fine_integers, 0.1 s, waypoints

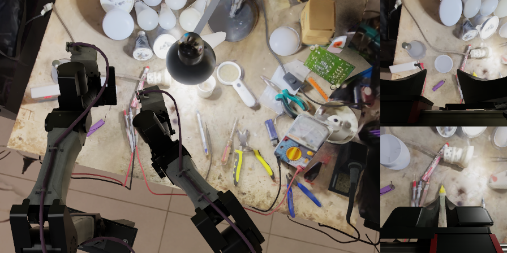R 349 168 28, 65 41 -64, 53 -85 0, 13. L 366 335 119, 68 19 -71, 26 -96 0, 86. Camera 122 0 1154, 20 6 -98, 29 -96 0
34912,16843,2822,-25491,-7359,-11951,1305,36632,33452,11868,-27862,-3751,-11569,8644

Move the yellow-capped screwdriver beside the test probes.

34944,16918,2998,-25416,-7414,-12040,0,36633,33452,11869,-27970,-3755,-11503,8676
